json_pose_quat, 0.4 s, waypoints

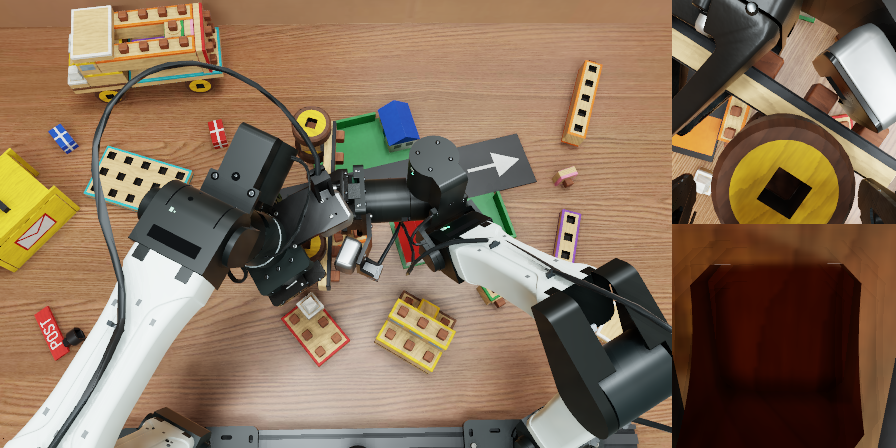R 305 81 213, -1 100 -7, -4 7 100, 28. L 237 83 236, 18 -32 -93, -88 -48 0, 80. Camera 31 40 899, 34 -1 -94, -2 -100 0
{"right": {"position": [0.305, 0.081, 0.213], "rotation": [0.010, -0.019, 0.731, 0.682], "gripper": 0.028}, "left": {"position": [0.237, 0.083, 0.236], "rotation": [0.096, 0.845, -0.500, 0.162], "gripper": 0.080}}

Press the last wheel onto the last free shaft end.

{"right": {"position": [0.303, 0.081, 0.194], "rotation": [0.001, -0.010, 0.742, 0.671], "gripper": 0.000}, "left": {"position": [0.238, 0.078, 0.234], "rotation": [0.097, 0.841, -0.509, 0.155], "gripper": 0.082}}
